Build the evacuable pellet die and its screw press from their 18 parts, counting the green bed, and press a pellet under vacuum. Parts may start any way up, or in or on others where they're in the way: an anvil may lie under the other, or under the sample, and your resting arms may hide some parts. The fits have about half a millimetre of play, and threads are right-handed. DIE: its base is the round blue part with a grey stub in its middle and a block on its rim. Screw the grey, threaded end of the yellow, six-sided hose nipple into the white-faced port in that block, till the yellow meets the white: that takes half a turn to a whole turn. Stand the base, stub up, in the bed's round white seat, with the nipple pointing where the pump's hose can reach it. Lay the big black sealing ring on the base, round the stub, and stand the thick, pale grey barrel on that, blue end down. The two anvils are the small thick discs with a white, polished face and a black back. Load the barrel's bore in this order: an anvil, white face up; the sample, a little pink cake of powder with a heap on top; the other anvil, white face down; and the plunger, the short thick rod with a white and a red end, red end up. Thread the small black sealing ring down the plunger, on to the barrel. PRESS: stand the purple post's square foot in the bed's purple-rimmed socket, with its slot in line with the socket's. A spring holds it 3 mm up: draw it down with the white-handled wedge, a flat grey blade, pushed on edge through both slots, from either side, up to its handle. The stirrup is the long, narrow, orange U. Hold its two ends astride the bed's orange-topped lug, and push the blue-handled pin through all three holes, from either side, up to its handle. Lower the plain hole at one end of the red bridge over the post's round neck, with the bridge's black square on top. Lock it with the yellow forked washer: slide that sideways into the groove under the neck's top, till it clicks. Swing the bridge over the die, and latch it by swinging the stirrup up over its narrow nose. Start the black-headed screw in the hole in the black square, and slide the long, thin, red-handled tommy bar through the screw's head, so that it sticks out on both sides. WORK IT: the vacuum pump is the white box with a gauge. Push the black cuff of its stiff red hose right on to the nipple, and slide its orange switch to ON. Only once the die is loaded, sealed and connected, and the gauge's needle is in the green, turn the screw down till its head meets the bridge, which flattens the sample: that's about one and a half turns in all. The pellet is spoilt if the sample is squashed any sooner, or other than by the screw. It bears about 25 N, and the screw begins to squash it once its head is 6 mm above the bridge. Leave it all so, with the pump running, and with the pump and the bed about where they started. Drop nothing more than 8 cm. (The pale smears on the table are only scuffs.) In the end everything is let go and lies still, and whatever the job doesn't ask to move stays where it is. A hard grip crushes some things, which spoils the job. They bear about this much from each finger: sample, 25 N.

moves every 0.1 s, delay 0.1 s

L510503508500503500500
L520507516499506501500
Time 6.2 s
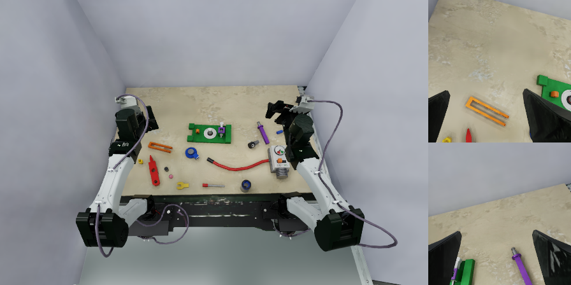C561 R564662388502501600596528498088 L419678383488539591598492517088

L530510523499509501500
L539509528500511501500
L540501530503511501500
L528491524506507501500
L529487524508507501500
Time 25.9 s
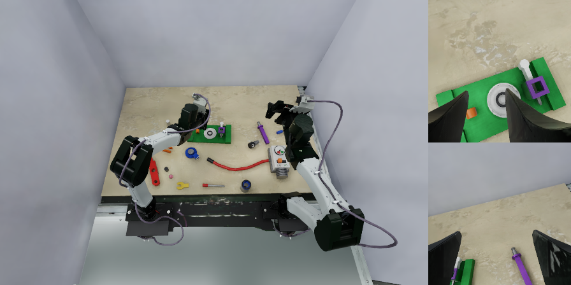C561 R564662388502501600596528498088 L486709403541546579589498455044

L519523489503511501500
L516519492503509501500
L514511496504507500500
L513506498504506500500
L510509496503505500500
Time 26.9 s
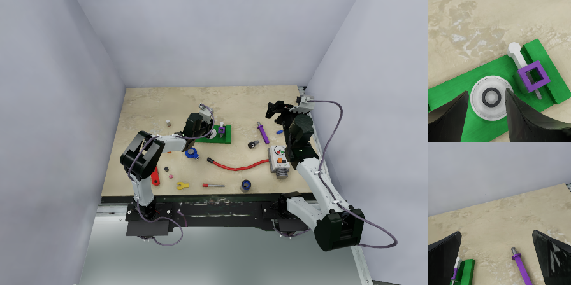C561 R564662388502501600596528498088 L490722401546546576586498449044

L507505496502504501500
L506504496502504501500
L506504496501504501500
L506505496501504501500
L506504496501504501500
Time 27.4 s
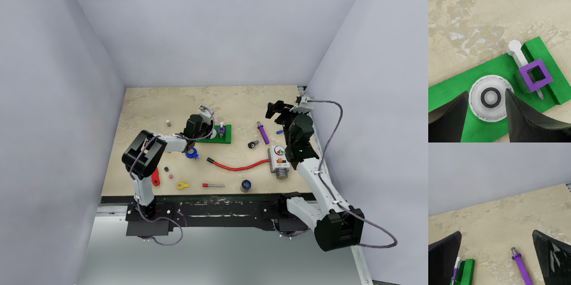C561 R564662388502501600596528498088 L490724401546546576586499449044

L506502496501504501500
L506501496501504501500
L506500496501504501500
L506500496501504501500
L506500496501504501500
L506500496501504501500
L506500496501504501500
L506500496501504501500
L504500497
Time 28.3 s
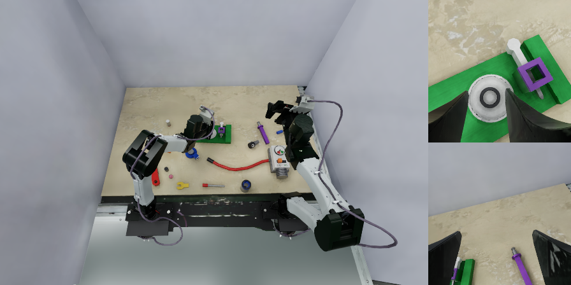C561 R564662388502501600596528498088 L491725401548546575585499447044

L502500498
hold
hold
hold
L500506500
L499509500499500501500
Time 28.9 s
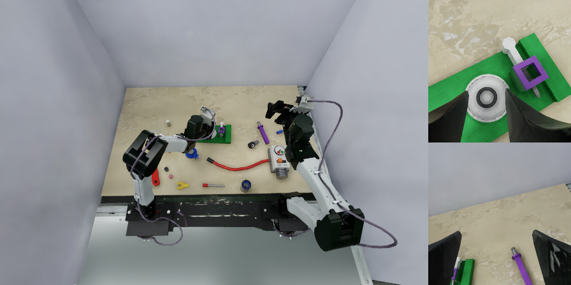C561 R564662388502501600596528498088 L491725400549546574584500445044

L499511500
L499511500498499502500
L499509501
L500506501498499501500
L499506502
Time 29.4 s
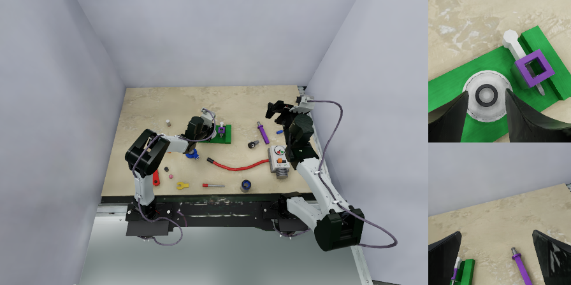C561 R564662388502501600596528498088 L491729400548549573584500445044

L500505502
L500504503
L500503503499499501500
L500501503
L500498503
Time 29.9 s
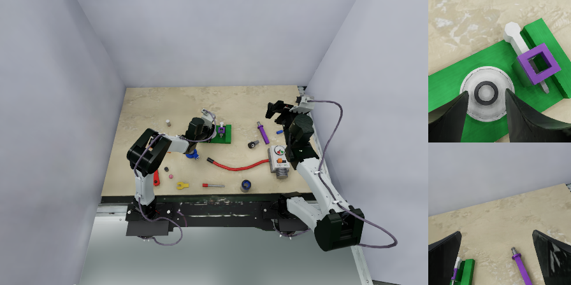C561 R564662388502501600596528498088 L491732399547550572584500445044

L500498503
L500498504
L500498504
L500498504
L500498504
L500498504
L500497504
L500497504
L500496503
L500498502
L500498502
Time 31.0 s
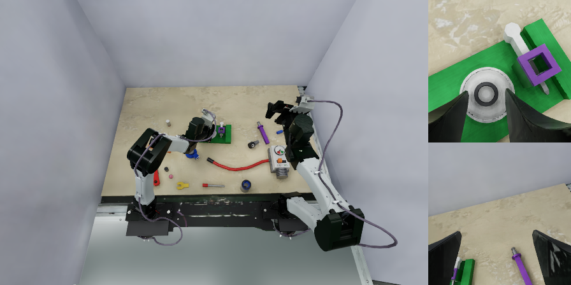C561 R564662388502501600596528498088 L491732400547550572584500445044

L499498502
L500498502
L500498502
L499498502
L500498502
L499500502
L499502503
L499502503
L499502503
L500499503
L500497504
L500497504
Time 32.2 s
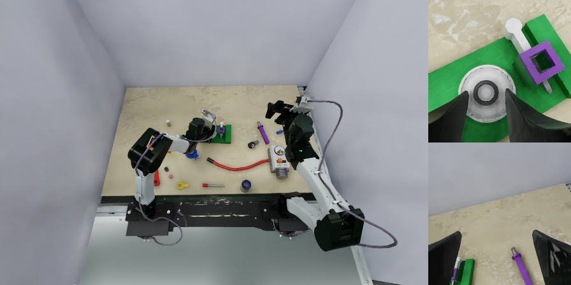C561 R564662388502501600596528498088 L491733400547551572584500445044

L500497504
L500497504
L500497504
L500497504
L500498503
L499498503
L499498502
L499498502
L499498502
L499498502
L499498502
L499498502
L499498502
L500498501
L500498501
hold
hold
hold
hold
hold
L500498501
L499498501
L499498501
L498499501
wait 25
L500499500500499500478
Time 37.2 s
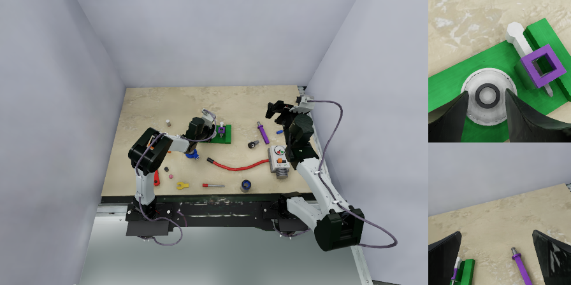C561 R564662388502501600596528498088 L491733400547551572584500445044

L500499500501499500478
L500499500501499500485
L500499500500499500494
L500499500500499500494
L499499500500499500494
L499499500500499500504
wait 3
L500486500502500499500
L499473501504499498500
L493454504504496497500
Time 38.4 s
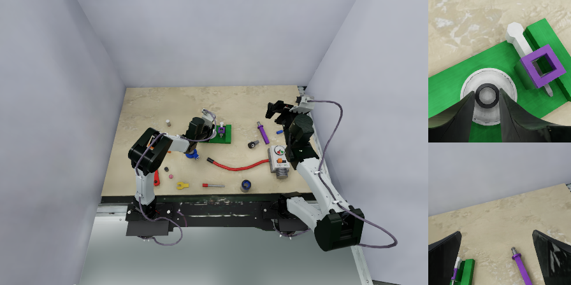C561 R564662388502501600596528498088 L491731400547550573584500445029

L486441506504493497500
L471440508501487498500
L459444511499481499500
L449466511496477500500
L446488509493476501500
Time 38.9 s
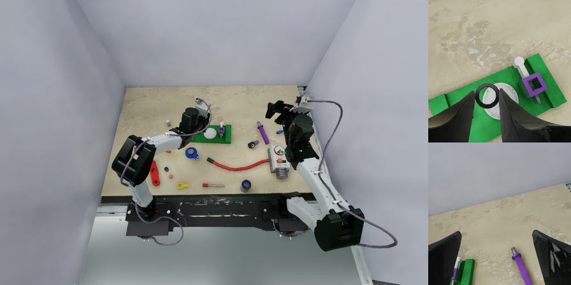C561 R564662388502501600596528498088 L482706404539542582590500457029

L454505505492479501500
L455512503492479500500
L454509502494478499500
L458504502496480499500
L454503500497478499500
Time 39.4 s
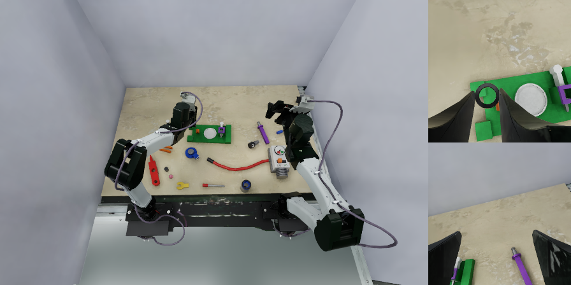C561 R564662388502501600596528498088 L465705407518547587598499480029

L452507498497477499500
L456509496497479499500
L453512493497478499500
L451512491497477500500
L456511490497479500500
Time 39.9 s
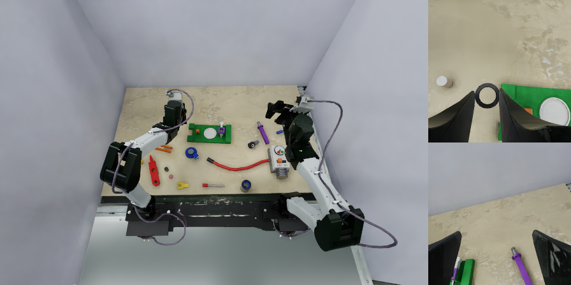C561 R564662388502501600596528498088 L450704408498546589600498504029

L453510489498478500500
L451512487498477500500
L456514486498479500500
L457524487498480500500
L461532487498481500500
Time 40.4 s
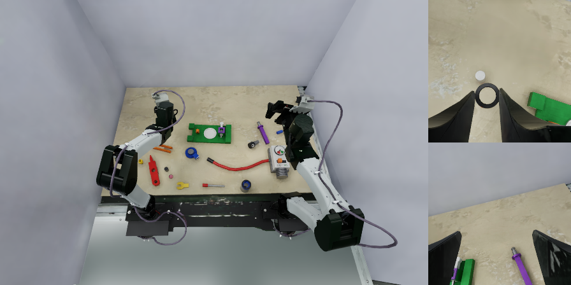C561 R564662388502501600596528498088 L434705406477546586596497527029

L462538488499481500500
L466543490500483500500
L472546492501485500500
L481542493500489500500
L486538494499491500500
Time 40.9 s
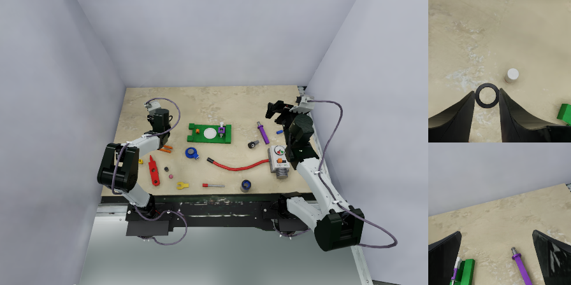C561 R564662388502501600596528498088 L423718402463547580590498543029

L489530497500493499500
L490527497500494499500
L491530495498494500500
L493529494497495500500
L495527495497496500500
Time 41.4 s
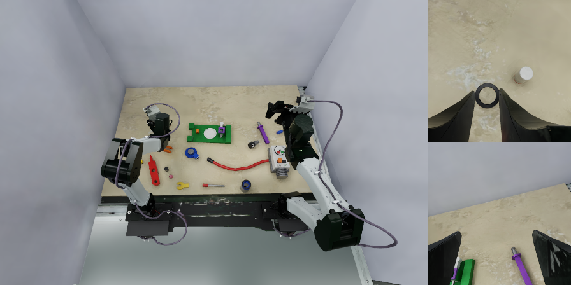C561 R564662388502501600596528498088 L421723403460546579589497546029

L495526494497496500500
L495525494497496500500
L495524493496497500500
L494524492496497501500
L494524492496497501500
